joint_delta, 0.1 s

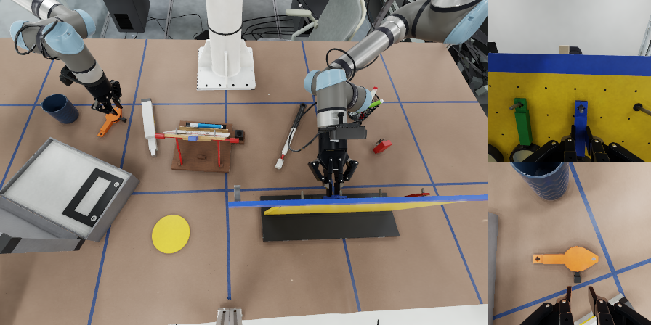R joints 28 -103 121 -68 109 180, 280 -421 74, 0 0 -100, -93 36 0, 32. L joints -38 -113 -91 -136 -56 300, 683 284 218, 91 -1 -41, -1 -100 1, 20. Camera 849 3 804, -41 7 -91, 6 100 5

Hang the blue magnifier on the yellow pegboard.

R500500500500500500501 L500499506494502502481
